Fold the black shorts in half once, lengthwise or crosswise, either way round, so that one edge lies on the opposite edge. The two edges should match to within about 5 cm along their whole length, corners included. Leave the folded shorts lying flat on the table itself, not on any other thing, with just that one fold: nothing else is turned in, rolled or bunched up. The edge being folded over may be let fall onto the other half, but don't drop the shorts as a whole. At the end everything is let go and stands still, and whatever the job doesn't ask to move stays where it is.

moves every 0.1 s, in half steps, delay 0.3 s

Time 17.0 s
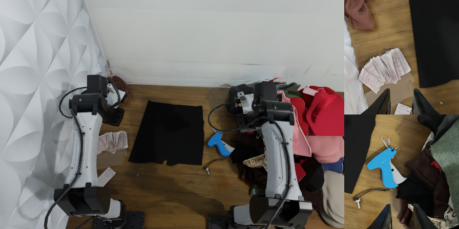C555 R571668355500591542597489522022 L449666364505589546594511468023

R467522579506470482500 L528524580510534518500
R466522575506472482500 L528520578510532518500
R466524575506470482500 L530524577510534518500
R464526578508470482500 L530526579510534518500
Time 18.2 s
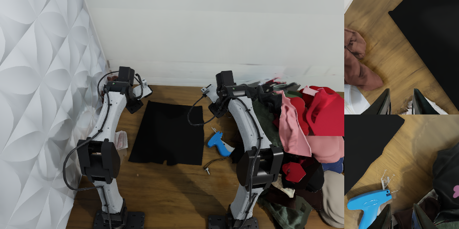C555 R555687387503591542573469560022 L462686395507589546563532429023

R464546568504468483500 L530544569506536517500
R466544565504468483500 L529542565508536517500
R466548565504468483500 L532546567508536517500
R466550567504468481500 L531550563506536519500
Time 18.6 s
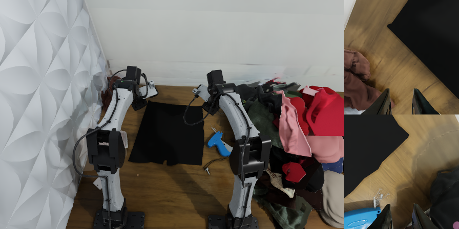C555 R550694397504590542561464570022 L466695404507589546548537421023

R467548563502468483500 L529548565506534517500
R467552563502468483500 L529552563506536517500
R469556560500466482500 L528556561504536518500
R470556558502468481500 L527556555504536518500
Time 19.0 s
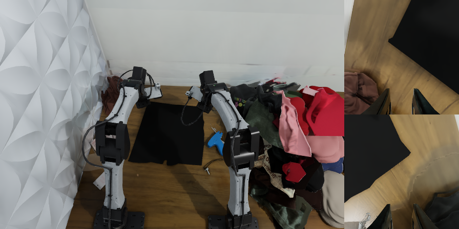C555 R545703407505590543547460578022 L469704413508588546531542415023

R473558551500468482500 L529556553504534518500
R477556542498472484500 L524554544504532516500
R480548539501474485500 L522546540503528514500
R483542533499478488500 L518538533503524512500
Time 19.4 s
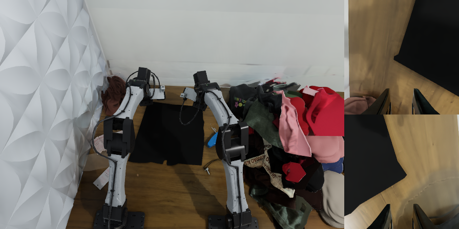C555 R541712416505590544532457584022 L472713422508588546513545412023

R487534524500482490500 L516530525502518510500
R488528519500486492500 L516526517499516506500
R491528512498488492500 L514524515499512504500
R491524514499490494500 L513524513499510504500
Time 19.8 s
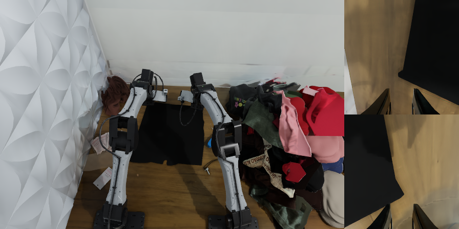C555 R539720422506589545520455587022 L474721428508588546499546411023

R491524514499490496500 L512528506497510503500
R492528510497492495500 L511530502497510503500
R492528508497492495500 L511530504497508503500
R493528506497492495500 L512526506497508503500
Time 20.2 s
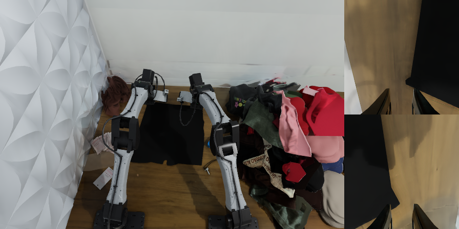C555 R539722425506589546515454588022 L475723431508588548494548413023

R494526499495494495500 L513522505498506502500
R495520497495496497500 L513518501496506501500
R493516497 L512514497
R495514495 L510514498
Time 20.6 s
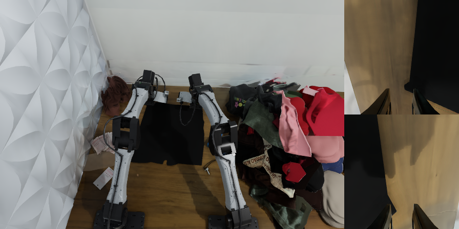C555 R538724427506588546512453588022 L475725432508588547491548413023

R495514495 L509516494
R495516495 L508518492
R494516493 L508516492
R496512493 L509510494
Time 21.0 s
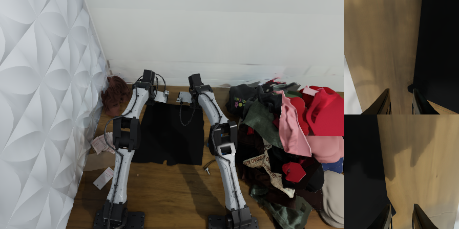C555 R538725427506588546512453588022 L475725433508587548490548413023

R499506496 L506504499
L504498501
hold
hold
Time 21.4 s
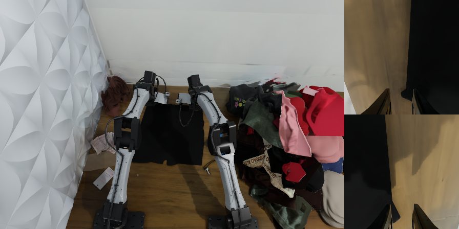C555 R537727426506589545510455589022 L476727432508589545489546412023

hold
hold
hold
hold
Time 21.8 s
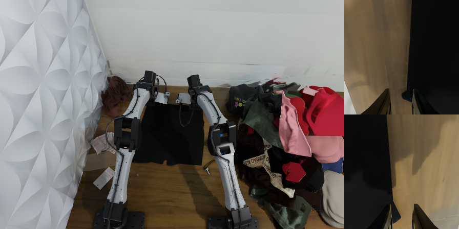C555 R537727426506589544510455589022 L476727432509589545488546412023

R501502506502500500500 L502494510506498499500
R500504510504500501500 L504488518510498498500
R500504510 L504492518510498498500
R500504508 L503500514506498499500
R501516506500500500500 L501516506
R500528502 L500530502498498500500
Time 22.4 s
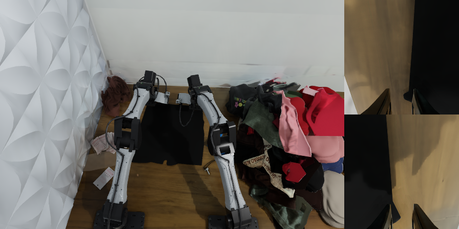C555 R537727427506589545510455589022 L477727433509588546489547413023

R502536500496500499500 L500542498496498501500
R502540498494500499500 L499548494492498502500
R503544495492500500500 L499548494492498502500
R503542493492500500500 L498548492492498502500
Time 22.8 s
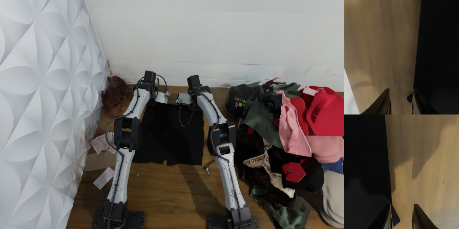C555 R537728427506589545510455589022 L477728433510588547489548413023

R502538491494500499500 L498542492492498502500
R500532492494500499500 L498538490492498502500
R502528498496500501500 L499532496496498501500
R500524502498500500500 L500528500498498500500
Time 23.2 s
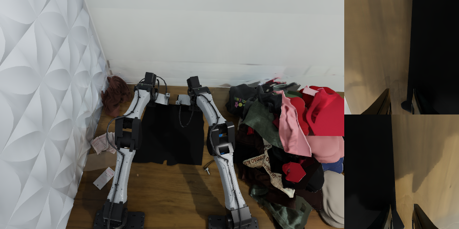C555 R537730427506590544510456589022 L477731433509588546489547413023

R500522510502500502500 L501526506502498500500
R500520516506500501500 L503524514504498499500
R499522521507500503500 L506526515506498499500
R497524521509500502500 L506528515
R498530511502500502490 L504534507502498500490
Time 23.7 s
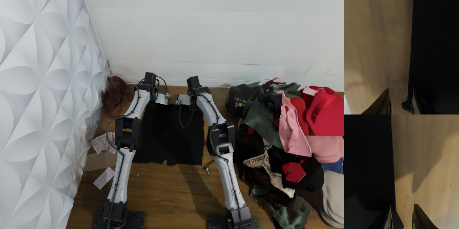C555 R537730427506590544510455589022 L477730434509588547489548413023

R499534504498500500490 L502540500496498501490
R502534498496500501495 L501538496496498501495
R503534495494500499495 L500538492494498501494
R502536491494500499495 L500542490492498502494
